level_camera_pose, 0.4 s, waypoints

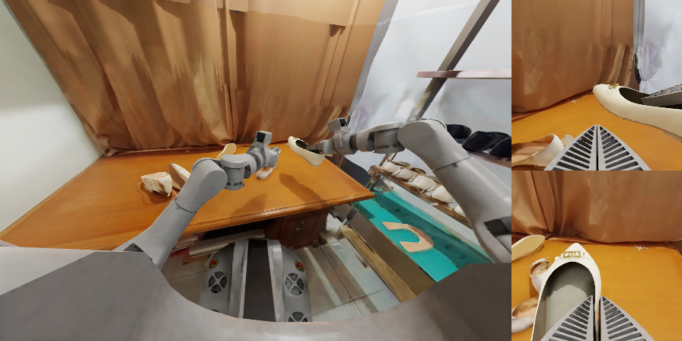R 278 292 673, -32 48 82, 93 0 37, 5. L 109 279 607, 49 20 85, 87 1 -50, 0. Base. Camera 635, 2 55 84, 100 -3 0
R569573418468548582593500537005 L527570402549520585587501450000 B500500500

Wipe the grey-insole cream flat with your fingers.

R569574419470544585594499534000
